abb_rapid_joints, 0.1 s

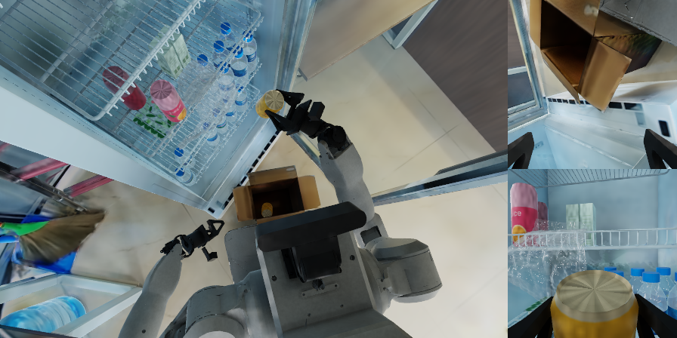R joints 1 -14 8 131 -31 -16 28, 485 -51 997, 56 73 40, 80 -61 -1, 62. L joints -53 54 1 -121 -80 -36 4, 208 235 530, 23 -70 -67, -22 64 -74, 89. Camera 169 86 1746, 19 -5 -98, -25 -97 0
T_ROB_R: MoveAbsJ [1.0,-14.1,7.8,130.5,-31.1,-16.3,27.8], vmax, fine, tool0;
T_ROB_R: g_MoveTo 62.1;
T_ROB_L: MoveAbsJ [-53.1,54.2,1.2,-120.8,-79.7,-36.5,4.0], vmax, fine, tool0;
T_ROB_L: g_MoveTo 88.8;

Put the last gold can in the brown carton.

T_ROB_R: MoveAbsJ [6.3,-14.9,7.5,130.9,-29.7,-13.2,29.1], vmax, fine, tool0;
T_ROB_R: g_MoveTo 46.3;
